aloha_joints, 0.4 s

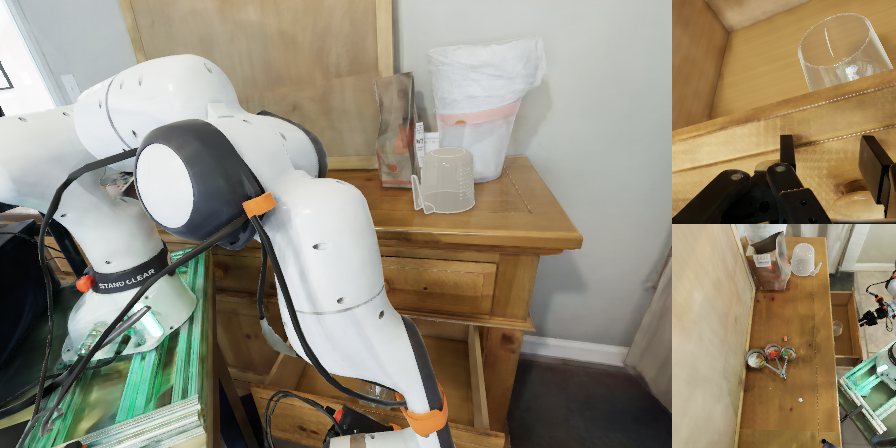R joints -43 79 -12 -94 63 106 31, 318 -198 -324, 26 82 -50, 75 -50 -43, 41. Camera 218 -586 349, 24 86 -46, 94 -32 -11
[-0.752, 1.375, -0.211, -1.639, 1.093, 1.847, 0.548, 0.47]

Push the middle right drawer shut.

[-0.704, 1.385, -0.149, -1.662, 1.158, 1.931, 0.560, 0.46]
